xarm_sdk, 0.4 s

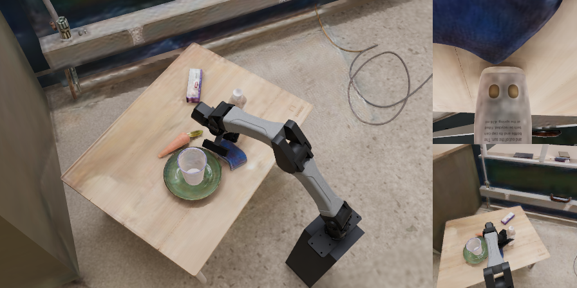R 512 -37 96, 23 -62 -75, 94 35 -1, 50. Camera -65 576 1311, 37 -33 -87, -66 -75 0
arm.set_servo_cartesian([512.1, -36.9, 96.0, -179.6, 41.2, 111.0])
arm.set_gripper_position(579)

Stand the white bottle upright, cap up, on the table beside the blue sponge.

arm.set_servo_cartesian([514.1, -37.1, 92.7, -181.4, 41.7, 109.7])
arm.set_gripper_position(846)
